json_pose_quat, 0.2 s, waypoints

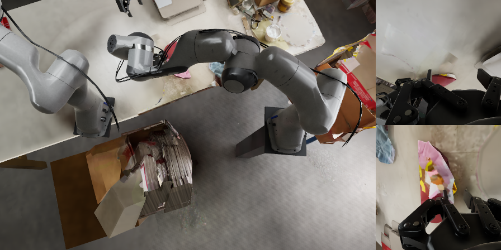R 250 159 40, 22 -47 -85, -38 76 -52, 36. L 464 299 157, -26 -27 -93, 90 -42 -13, 88. Camera -304 -10 1147, 22 1 -98, 8 -100 0
{"right": {"position": [0.250, 0.159, 0.040], "rotation": [0.054, -0.220, 0.938, -0.264], "gripper": 0.036}, "left": {"position": [0.464, 0.299, 0.157], "rotation": [0.041, 0.823, 0.535, -0.185], "gripper": 0.088}}

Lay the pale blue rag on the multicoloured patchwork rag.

{"right": {"position": [0.251, 0.160, 0.051], "rotation": [0.058, -0.219, 0.938, -0.262], "gripper": 0.045}, "left": {"gripper": 0.087}}
